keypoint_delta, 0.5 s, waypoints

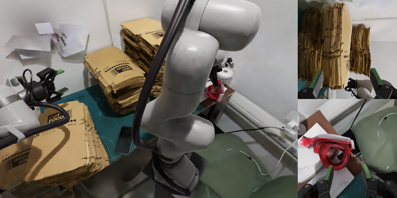R 402 643 748, 43 90 0, -4 2 -100, 60. L -387 477 584, 47 20 86, 9 -98 18, 91. Camera 795, 0 72 69, 100 0 0

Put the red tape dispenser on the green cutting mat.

R526499499474507514417528515 L500500500500504498500495501
